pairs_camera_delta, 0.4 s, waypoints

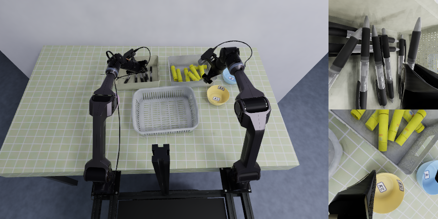R 249 -182 963, -3 18 98, 72 -68 14, 99. L -114 -231 1093, 54 3 84, 80 -31 -51, 9. Camera 894, -2 -48 -87

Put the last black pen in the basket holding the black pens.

R: position x=+0 y=+0 z=+0 grip=+1 | L: position x=-1 y=+2 z=+8 rotation rx=+0.1 ry=+0.2 rz=-0.7 grip=+13
